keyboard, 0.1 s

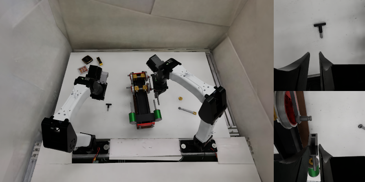R 114 785 457, -8 97 22, 99 6 9, 18. L -213 812 433, 8 93 36, 98 -1 -20, 19. Camera 953, 0 86 51, 100 0 0

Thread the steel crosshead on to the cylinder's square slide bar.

R> a5 f5 x18
